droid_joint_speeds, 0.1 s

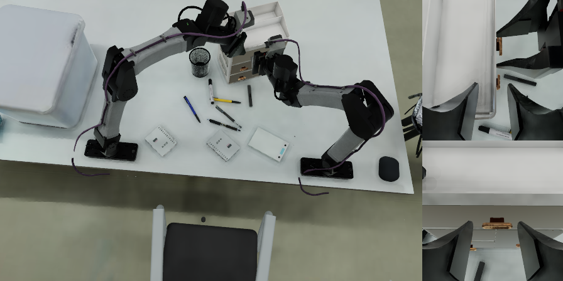R joints 45 96 48 38 23 3, 380 -126 175, 91 37 -17, 38 -93 1, 58. L joints -47 120 113 -23 19 11, 366 -48 236, 32 -82 -48, -93 -36 0, 38. Camera -301 20 1036, 35 1 -94, 8 -100 2

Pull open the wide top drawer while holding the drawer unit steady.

[0.00, 0.00, 0.00, 0.01, 0.00, 0.00, 0.33, 0.00, 0.00, 0.00, 0.00, 0.00, -0.01, 0.56]
